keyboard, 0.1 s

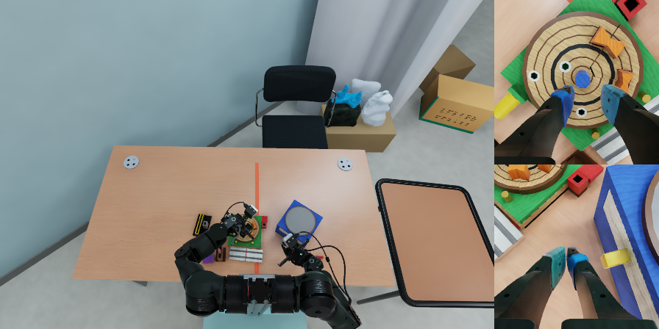R 153 1232 318, -48 64 60, 78 1 62, 0. L -16 1238 402, 23 94 25, 71 2 -71, 22. Camera 1320, 0 86 51, 100 0 0

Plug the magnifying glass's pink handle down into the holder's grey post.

L> a19 r7 s22 i1 q7 x1
